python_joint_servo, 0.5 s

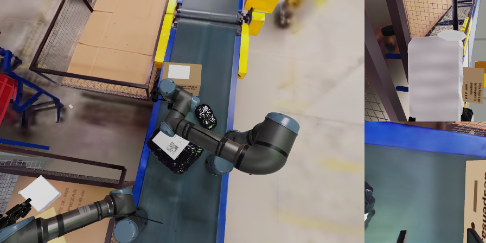R joints -64 -83 -116 -65 80 -28, 478 -267 596, 16 -11 -98, 79 -58 20, 61. L joints -16 -138 -65 -132 54 74, 425 729 505, 37 -87 -34, 14 -30 94, 42. Camera 103 -99 1594, 22 -14 -97, -54 -84 0
right.servo_j([-1.112, -1.456, -2.029, -1.136, 1.398, -0.492])
right.gripper.move(0.061)
left.servo_j([-0.273, -2.416, -1.130, -2.308, 0.936, 1.291])
left.gripper.move(0.042)

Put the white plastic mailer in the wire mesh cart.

right.gripper.move(0.060)
left.servo_j([-0.167, -2.613, -1.119, -2.023, 0.910, 1.218])
left.gripper.move(0.003)
